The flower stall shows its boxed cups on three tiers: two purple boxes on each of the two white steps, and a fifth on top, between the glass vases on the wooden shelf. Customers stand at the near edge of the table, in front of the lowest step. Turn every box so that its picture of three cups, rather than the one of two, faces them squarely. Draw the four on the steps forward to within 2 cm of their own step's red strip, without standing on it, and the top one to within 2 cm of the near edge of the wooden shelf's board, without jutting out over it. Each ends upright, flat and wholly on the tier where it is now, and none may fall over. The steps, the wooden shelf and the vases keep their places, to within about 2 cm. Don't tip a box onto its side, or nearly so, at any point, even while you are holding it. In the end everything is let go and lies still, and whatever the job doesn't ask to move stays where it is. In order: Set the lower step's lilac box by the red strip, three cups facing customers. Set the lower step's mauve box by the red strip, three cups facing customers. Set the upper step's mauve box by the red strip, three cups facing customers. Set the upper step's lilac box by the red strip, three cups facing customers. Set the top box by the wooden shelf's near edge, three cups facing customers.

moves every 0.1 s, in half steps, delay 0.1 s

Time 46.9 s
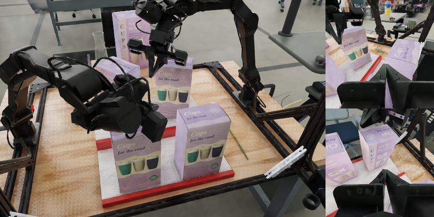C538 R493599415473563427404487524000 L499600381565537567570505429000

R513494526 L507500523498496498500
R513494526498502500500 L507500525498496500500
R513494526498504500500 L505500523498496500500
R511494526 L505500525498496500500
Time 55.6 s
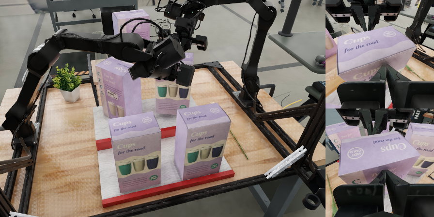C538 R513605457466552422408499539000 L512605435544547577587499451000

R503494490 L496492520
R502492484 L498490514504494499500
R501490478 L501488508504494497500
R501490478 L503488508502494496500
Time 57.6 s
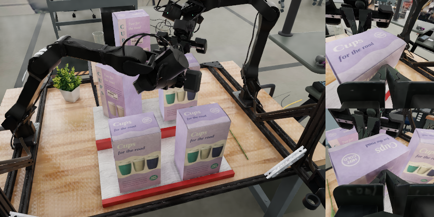C538 R512604448467551421407499538000 L518605427550536578586488450000

R504498484496494500500 L496492518503494494500
R505496489 L493492523502494496500
R505496491 L493490523502494498500
R505496491 L493492521502494498500
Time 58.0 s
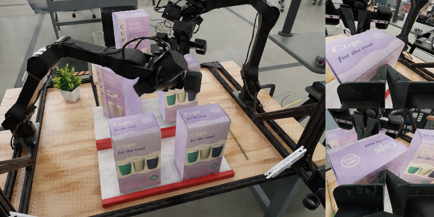C538 R512604447468551420407499537000 L518605427552535578585486450000

R505496491 L493492521502492498500
R505496489 L493494521504492500500
R505496491 L493490521504494500500
R505496491 L493490521502494498500
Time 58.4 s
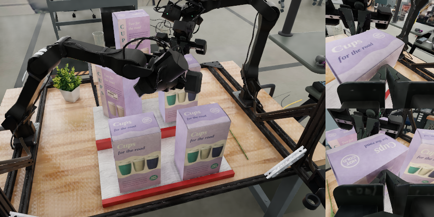C538 R512604447468551420407499537000 L518605427551534579586487450000

R505496491 L491492523502494498500
R505494491 L491492523502494498500
R505496491 L493492521502494500500
R505494491 L493492521502494500500
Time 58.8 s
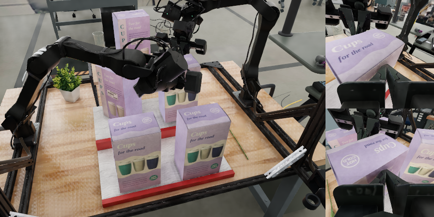C538 R512604447468551420407499537000 L518605427551534579586487450000

R505496491 L493492521502494498500
R505496491 L491492521502494498500
R505496491 L491492521502494498500
R505494491 L493492521502494500500
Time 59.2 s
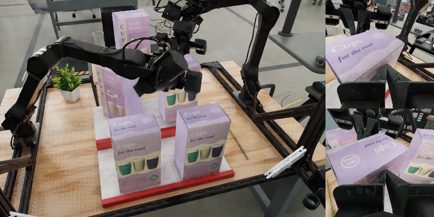C538 R512604447468551420407499537000 L518605427552534578585486450000

R505496491 L493492521502494500500
R505496491 L493492521502492498500
R505496491 L493494521502492498500
R505496491 L493492521502494498500
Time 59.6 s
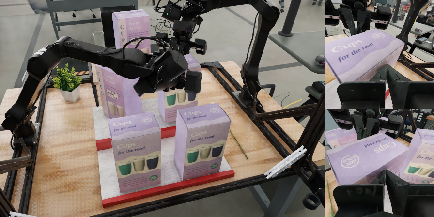C538 R512604447468551420407499537000 L518605427551535579586486450000

R505496491 L491492523502494500500
R505496491 L491494521502494500500
R505496491 L493492521502494498500
R505496489 L493492521504494499500
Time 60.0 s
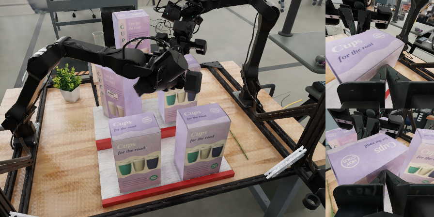C538 R512604447468551420407499537000 L518605427551535578586486450000

R505496491 L493492521504494500500
R505494491 L491490521502494500500
R505496491 L491490523502492498500
R505496491 L493492521502492498500
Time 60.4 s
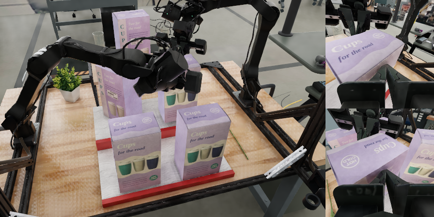C538 R512604447468551420407499537000 L518605427551535579586487450000

R505496491 L493490521502494498500
R505506491 L491498523502494498500
R505514493 L491506521502494498500
R505516493 L491508521502494500500
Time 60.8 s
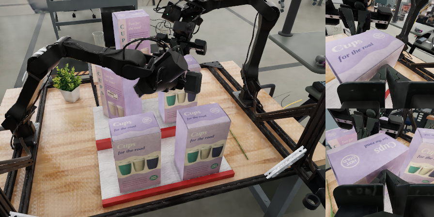C538 R512606447468551420407499537000 L518607427551535579586486450000

R505512491 L493506521502494500500
R511508493 L499504524502494500500
R517506496498498500500 L505502525502494500500
R519506496 L507500525502494500500
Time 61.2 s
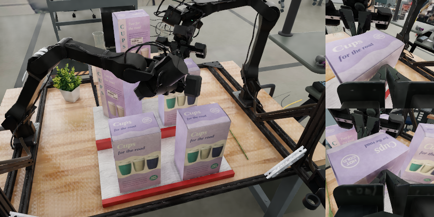C538 R513609448467551420407499537000 L519609427551535578586486450000

R513504496498498498500 L502500518
R504502497500498498500 L499500510502498500500
R502502498502500500500 L499500506500500500500
R500504498 L499500506
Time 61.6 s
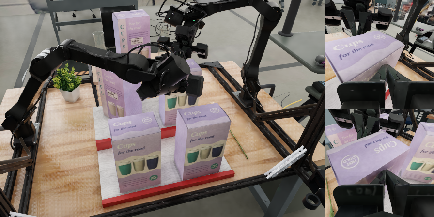C538 R514609448467551420407499537000 L520609427551534579586486450000

R502502498 L499500506
R502502500 L500498504500500500500
R500504502500500498500 L500500500
R500502502 L500500498
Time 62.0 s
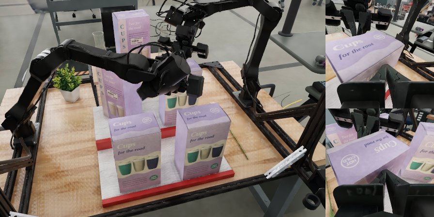C538 R514609449467551420407498537000 L520609428551535579586487450000

R500502504 L500498496
R497504506502500498500 L503500494498502500500
R497504506 L503502494
R497498506 L501500490
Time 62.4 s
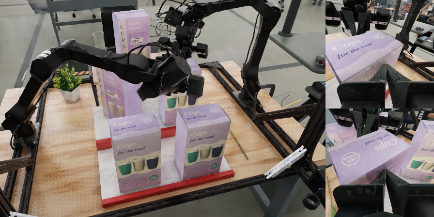C538 R514609449468552421407500537000 L520609427551535578586487450000

R497500508 L501498490
R497498510 L501498490
R497498510 L503498490
R497498508 L503500494
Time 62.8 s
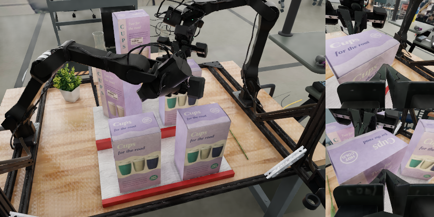C538 R513609451468552421407500537000 L521608425551535578586486450000

R500500504
hold
hold
hold
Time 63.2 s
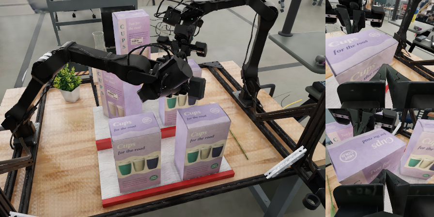C538 R513609451468552421407500537000 L521609424551535578585486450000

R496490503500504500500 L495490495500502502500
R493482505 L491478489500504502500
R493482505500504498500 L491478491500504502500
R490488503502506498500 L485486492500508504500
R486492500502510496500 L479490491499512508500
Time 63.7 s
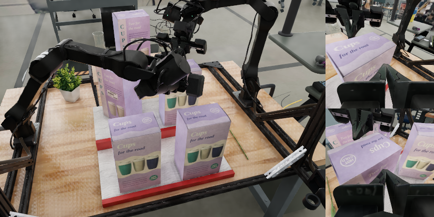C538 R512606452466552422408500540000 L519605423553536577584488448000

R490496501502506498500 L485496492499510506500
R490496501502506498500 L484494496500510504500
R486494500502508498500 L478494495499512506500
R488496499500506498500 L484494496499508506500
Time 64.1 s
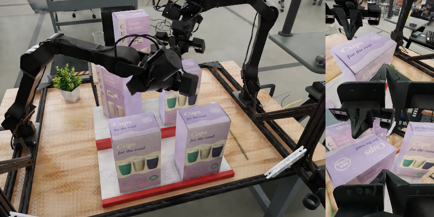C538 R509606452463554424411501545000 L515604422557539572580491441000

R490496501500508498500 L482492496499508506500
R488494501502510498500 L476492495499512506500
R490496501502506498500 L484494496500508504500
R490496501500506498500 L484496498501508504500
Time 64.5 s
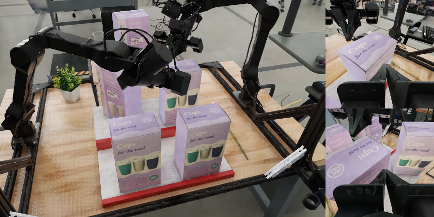C538 R507605452460555427414503550000 L512602421560542568577494436000

R486496502500508498500 L478492497501510506500
R490496501502506498500 L482496498500508504500
R490498501502508496500 L482492498500508504500
R488496501502510498500 L476494497499512506500
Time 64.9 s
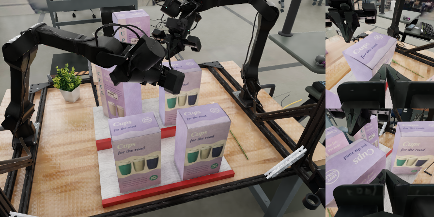C538 R505604452458556429415503553000 L508601420562543565574495433000

R490498499500506498500 L484494498500508504500
R490496501500506498500 L482496498501508504500
R486496500502508498500 L478494497501510504500
R484496500500510498500 L472494499500512504500
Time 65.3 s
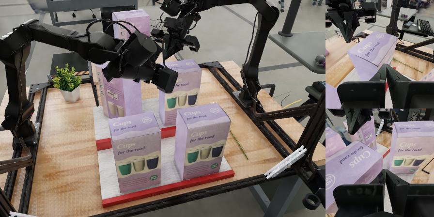C538 R503603452455558432418504558000 L504600420565545561569498428000

R484496500500512498500 L472494499500512504500
R484496500500510498500 L472494501500512502500
R484498500502510498500 L472494499500512502500
R484496500502510498500 L470496500502512502500
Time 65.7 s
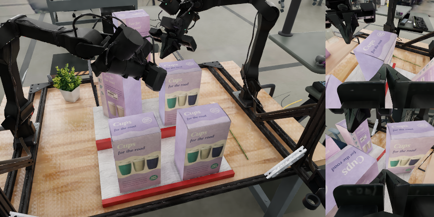C538 R500603452451558436423505563000 L498598420569547555563499422000

R484498500502510498500 L472496501502512502500
R482496500500510498500 L472496501500512502500
R484498500500510500500 L472496501500510502500
R484498498500510500500 L472498501500510500500
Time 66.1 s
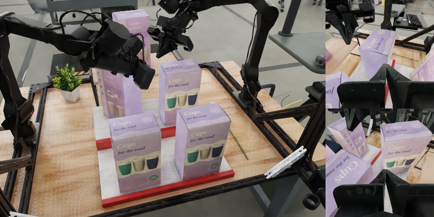C538 R496602452447559440428505569000 L492597420572548550557500418000

R484498500500510500500 L472498501500512500500
R484498500502510498500 L472498499500512500500
R484498498502510498500 L472498501500510500500
R484498498500510500500 L472500501500510500500
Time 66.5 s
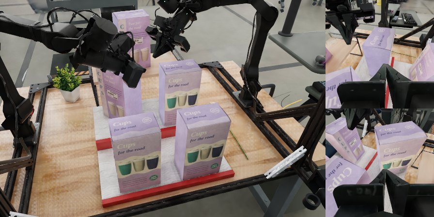C538 R493602452443561444432505574000 L487597420576548544551499414000

R484500500500510500500 L472498501500512500500
R484500500500510498500 L472498501500512500500
R484500500500510498500 L472498501500510500500
R484496500500510500500 L470500500502510500500
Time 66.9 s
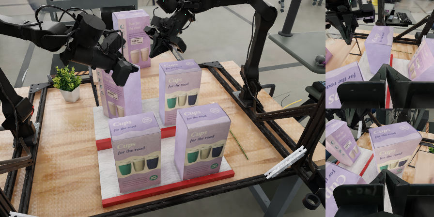C538 R490602451440561448437505578000 L481596420579548538544499410000

R484498500500510500500 L470500500502510500500
R482498500500510500500 L472500501500512502500
R482500498500508498500 L471500503500512502500
R484498500502510498500 L471502503500510500500
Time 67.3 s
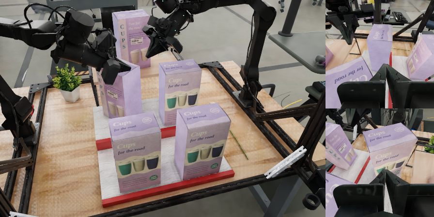C538 R487602451437561452443505582000 L475596421581549532537499407000

R484498500502510500500 L471502503500510500500
R484500500500510500500 L471502503500512500500
R482498500500510500500 L471502504500512500500
R484498500500510498500 L471504504500510500500
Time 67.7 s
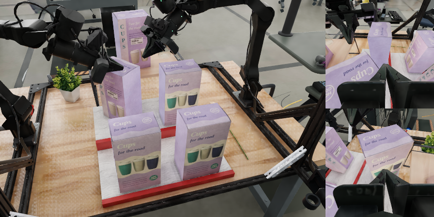C538 R484602451434562457448505585000 L469596421584549526530499405000

R484498498500510500500 L471504504502510500500
R484500498500510500500 L473506505502512500500
R484500498500510498500 L473508505500512502500
R490498501500506498500 L484506502500508502500
